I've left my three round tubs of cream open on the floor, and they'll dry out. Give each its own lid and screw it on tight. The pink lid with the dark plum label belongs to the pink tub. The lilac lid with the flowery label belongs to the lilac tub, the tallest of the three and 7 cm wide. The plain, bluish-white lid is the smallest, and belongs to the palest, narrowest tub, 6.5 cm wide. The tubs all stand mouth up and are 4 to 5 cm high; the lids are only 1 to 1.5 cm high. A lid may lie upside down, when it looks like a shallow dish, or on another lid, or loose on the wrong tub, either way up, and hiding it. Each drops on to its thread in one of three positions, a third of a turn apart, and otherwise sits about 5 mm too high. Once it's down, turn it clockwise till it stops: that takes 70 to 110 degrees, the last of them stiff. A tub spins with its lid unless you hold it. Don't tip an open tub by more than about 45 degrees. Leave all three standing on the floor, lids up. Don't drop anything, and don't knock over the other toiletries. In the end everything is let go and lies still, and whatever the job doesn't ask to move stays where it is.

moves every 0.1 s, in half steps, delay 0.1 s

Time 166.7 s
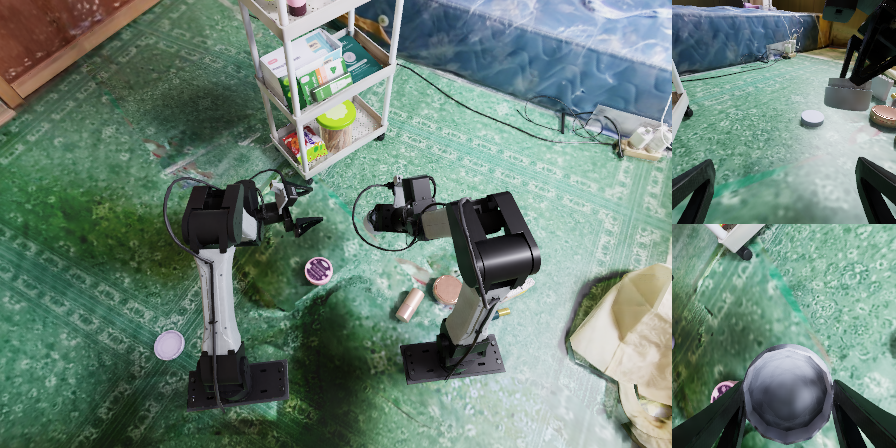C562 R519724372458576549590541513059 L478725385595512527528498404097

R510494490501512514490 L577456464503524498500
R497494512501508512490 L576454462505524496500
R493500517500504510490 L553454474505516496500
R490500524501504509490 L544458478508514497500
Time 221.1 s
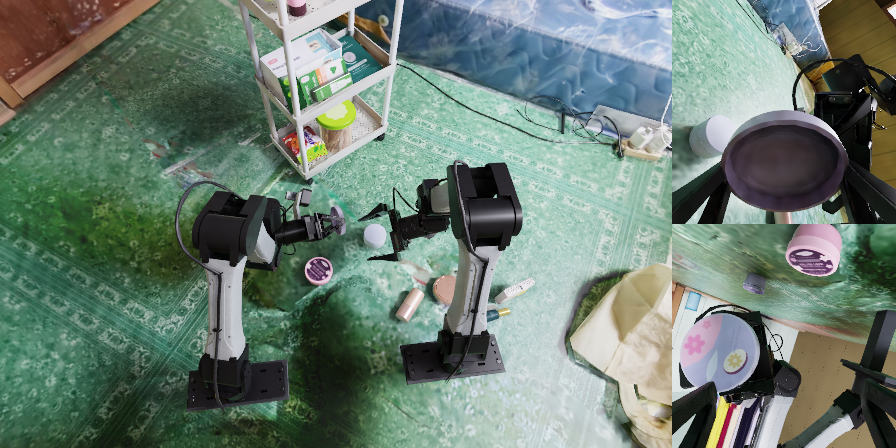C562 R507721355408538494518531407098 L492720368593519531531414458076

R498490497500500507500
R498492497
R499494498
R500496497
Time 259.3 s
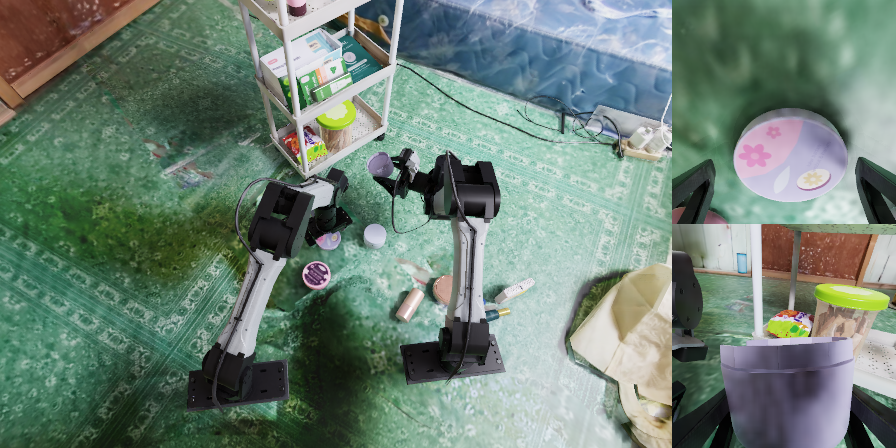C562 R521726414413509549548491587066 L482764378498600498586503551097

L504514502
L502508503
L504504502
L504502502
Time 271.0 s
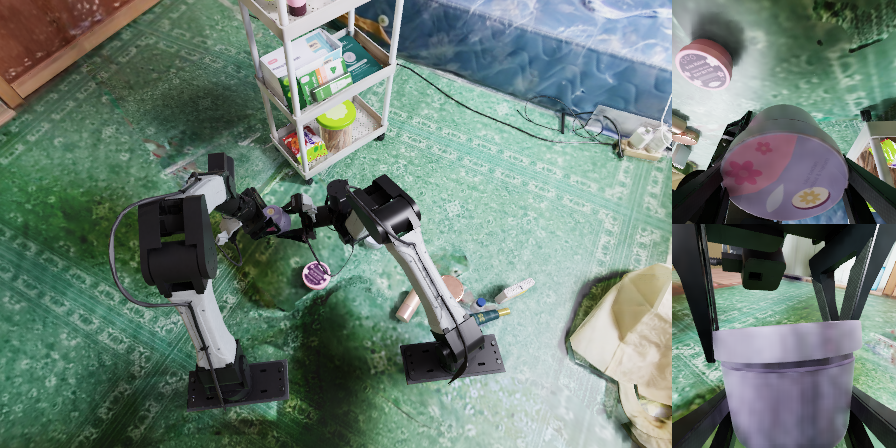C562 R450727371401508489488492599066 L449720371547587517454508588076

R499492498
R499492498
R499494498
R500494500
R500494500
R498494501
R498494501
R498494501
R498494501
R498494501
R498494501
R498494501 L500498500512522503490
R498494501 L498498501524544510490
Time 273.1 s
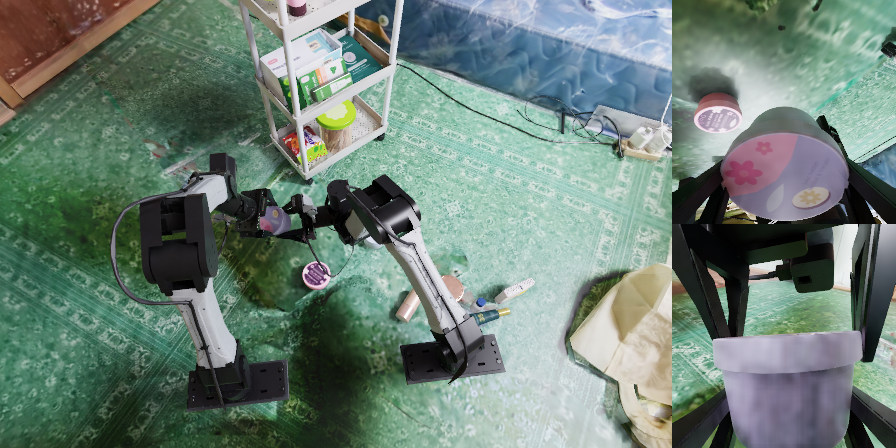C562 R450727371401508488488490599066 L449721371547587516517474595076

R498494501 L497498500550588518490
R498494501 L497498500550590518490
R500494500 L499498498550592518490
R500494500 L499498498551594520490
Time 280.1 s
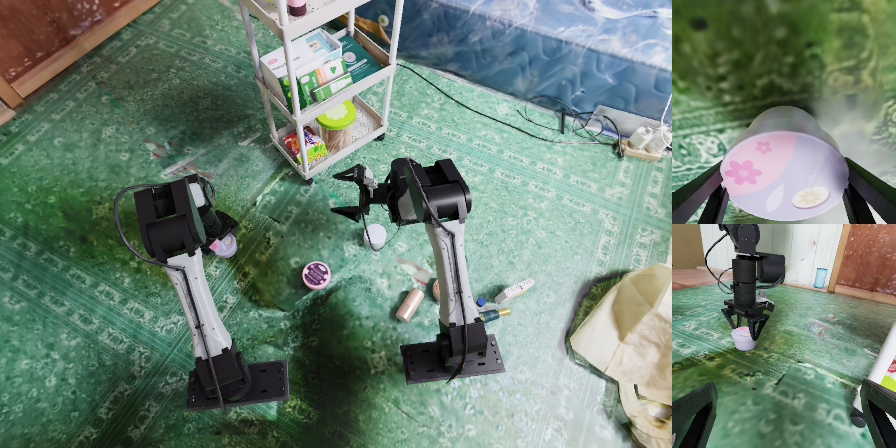C562 R488721391401506509509490599098 L406757373502600499564499577076

R498534504495506496500 L493498497
R498534504495506496500 L493498497
R498534504498506497500 L494498499
R498534504498506497500
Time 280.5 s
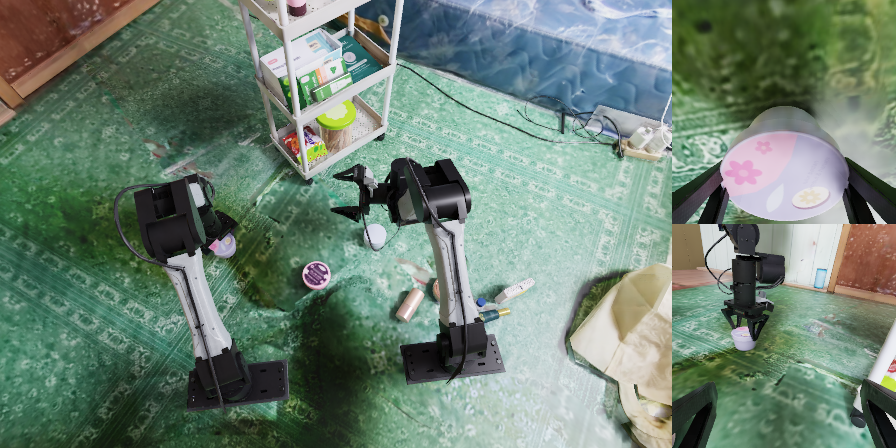C562 R488721391401506510509490599098 L405757372501600499564500577076

R498534504498506497500
R498534504498506497500
R498534504498506497500
R498534504498506497500
R498534504498506497500
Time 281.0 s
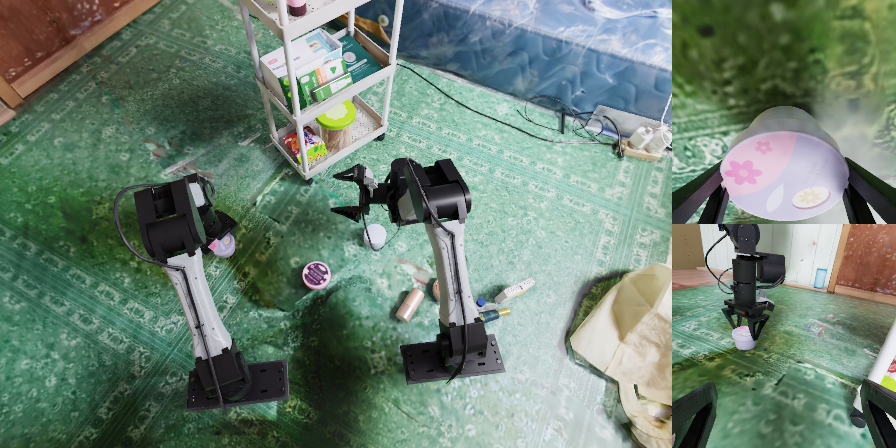C562 R488721391401506510509490599098 L405756373500600499564501577076

R498528504
R499514506
R499504506
hold
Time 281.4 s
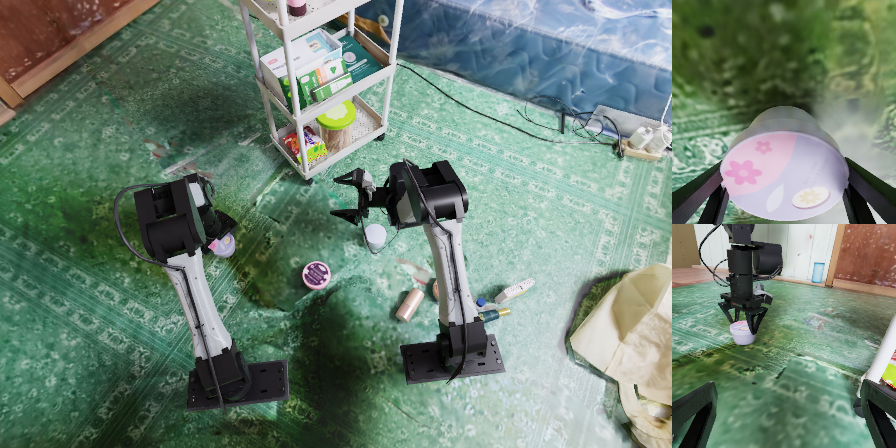C562 R488725391401507512511492599098 L405756373500600499564501577076

hold
L500500500501500502523
L500500500501500502523
L500496497500500500519
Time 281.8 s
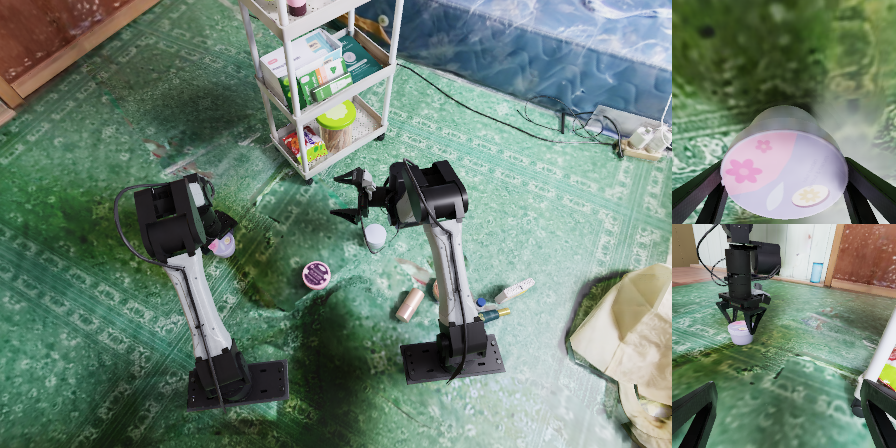C562 R487725391401508512512491599098 L405756373500600499564501577087

L502490496
L502466496
L502440499
L502396499
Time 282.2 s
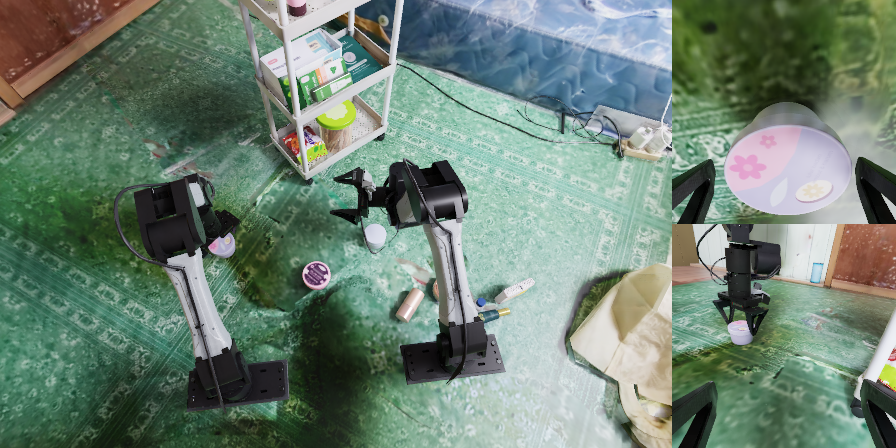C562 R487725391401508512512491599098 L405756371501600496564502577097

L499356506510500503500
L501340502514500505500
L505344489514500505500
L506392498511504505500
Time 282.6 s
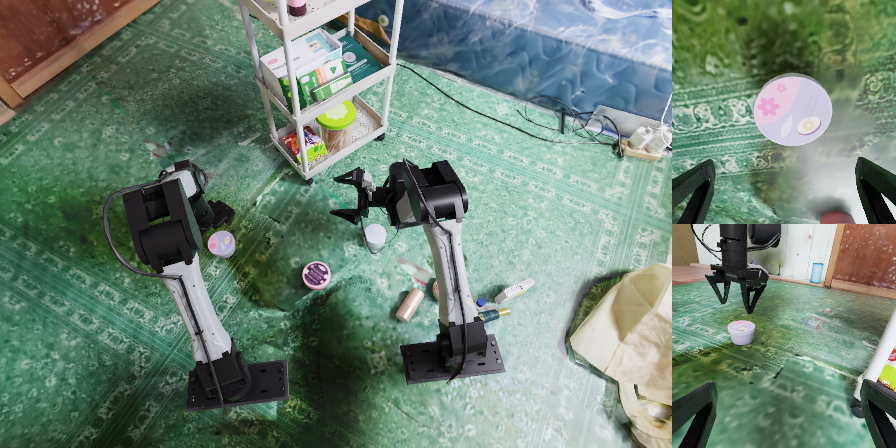C562 R487725391401508512512491599098 L406737370500600497564502577097

L507438507511508505500
L507478520508510504500
L506486525508512504500
L503488528509512506500
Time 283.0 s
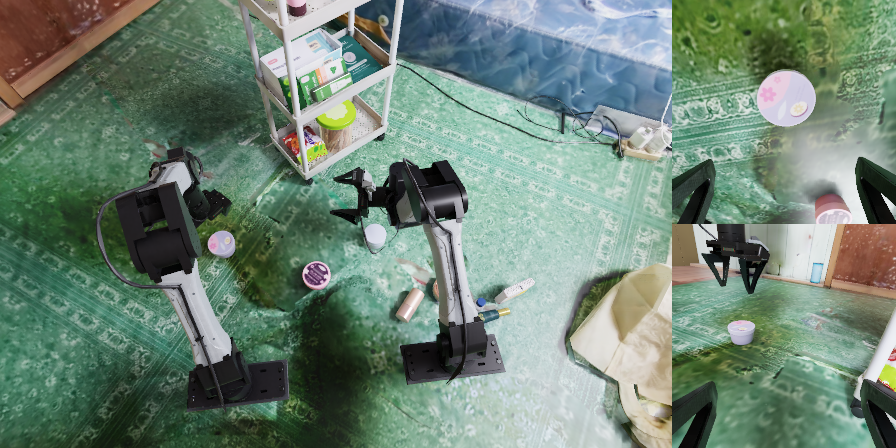C562 R487725391401508512512491599098 L406727371498600501565500576097

L503494525508510504500
L501498519505508504500
L501500519505508504500
L501504519505508504500
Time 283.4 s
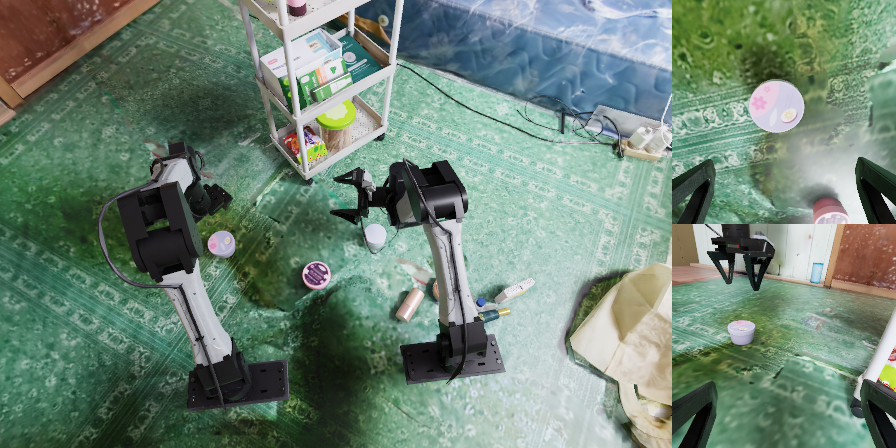C562 R487725391401508512512491599098 L406726375497600505567499574097

L502506520504510505500
L503508518502508503500
L504510512501506502500
L502510506
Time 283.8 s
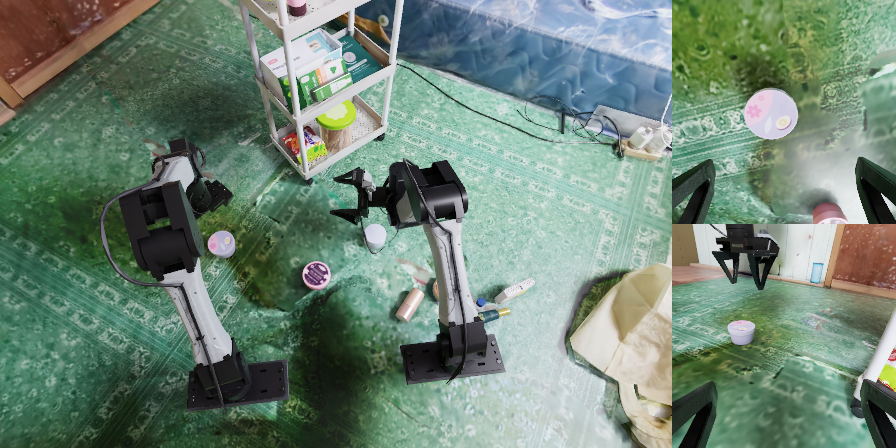C562 R487725391401508512512491599098 L406725377495600507569498572097

L502508503
L502508503
L501508504
L502508503
L504508505
L502508503
L502508503
L502508503
L502508503
L502508503
L503508500
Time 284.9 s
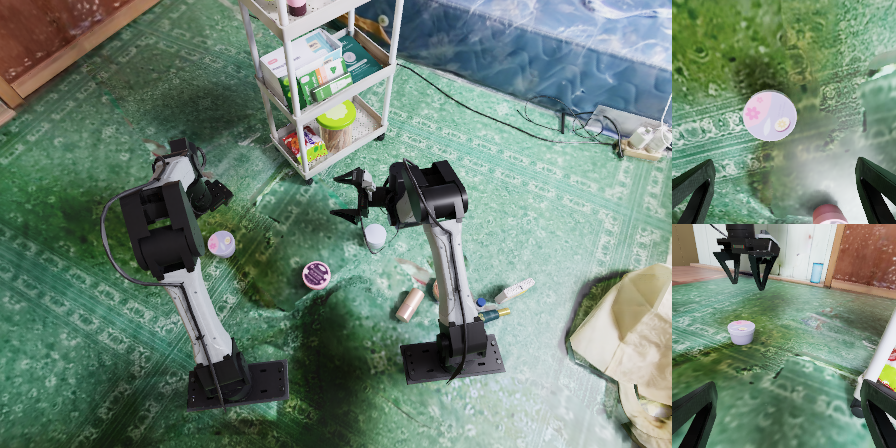C562 R487725391401508512512491599098 L406726378495600508570498572097

L503506500
hold
hold
hold
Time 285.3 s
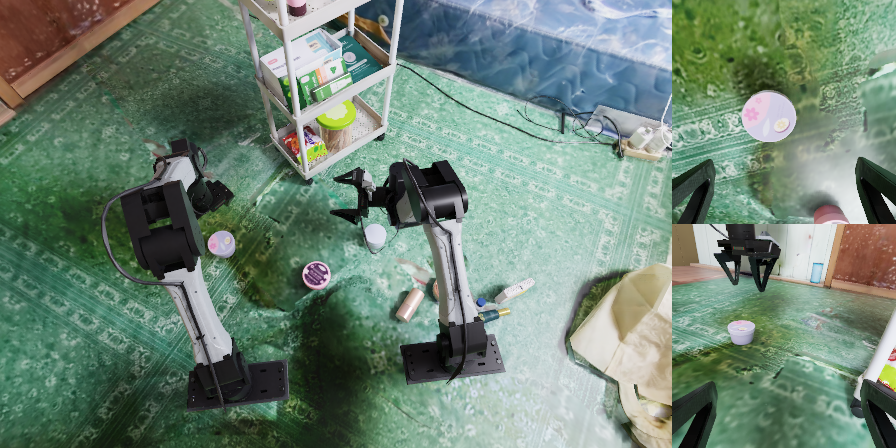C562 R487725391401508512512491599098 L406726378495600507570498571097

hold
hold
hold
hold
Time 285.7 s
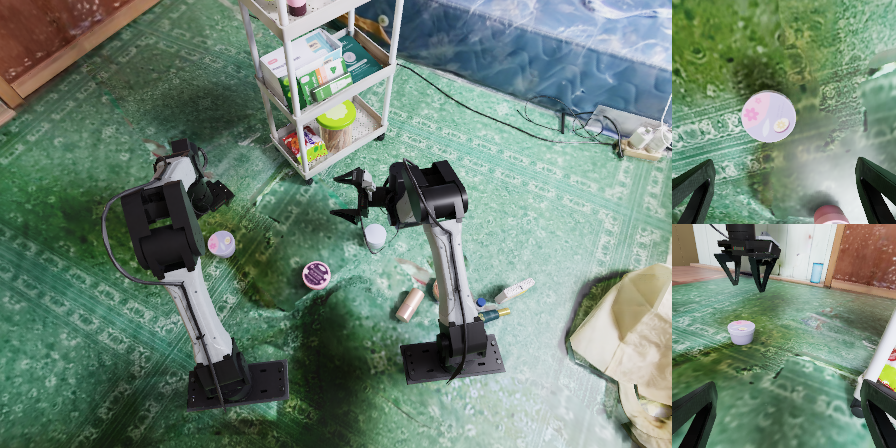C562 R487725391401508512512491599098 L406726378495600507570498571097

hold
hold
hold
hold
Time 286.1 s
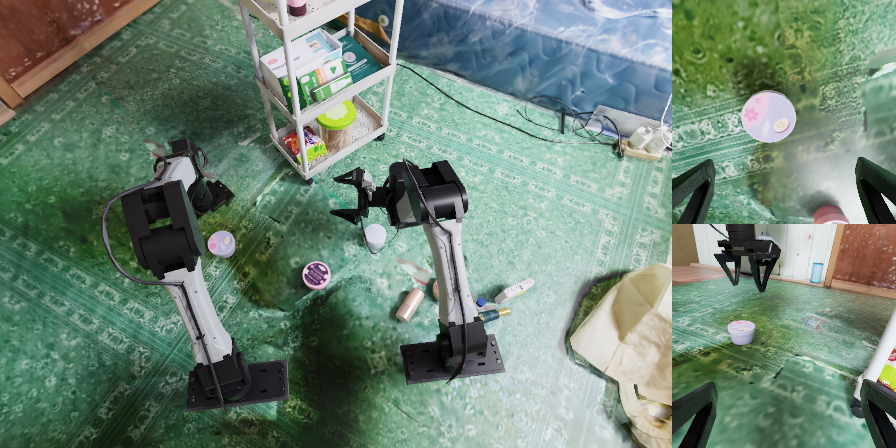C562 R487725391401508512512491599098 L406726378495600507570498571097

hold
hold
hold
hold
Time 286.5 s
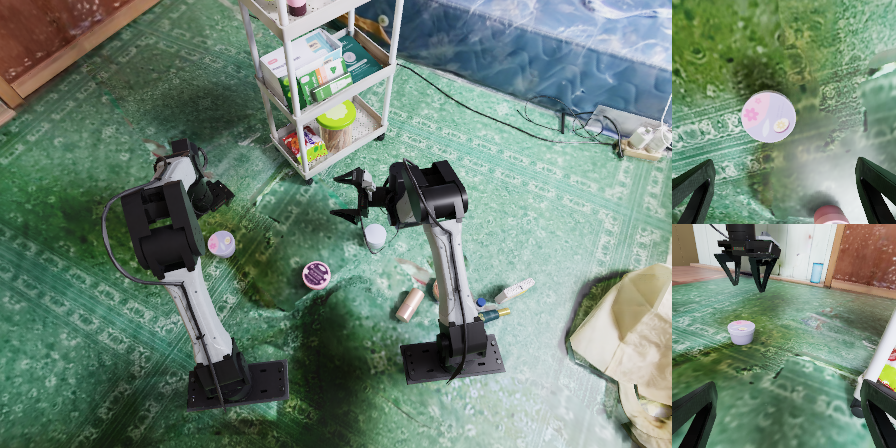C562 R487725391401508512512491599098 L406726378495600507570498571097

done
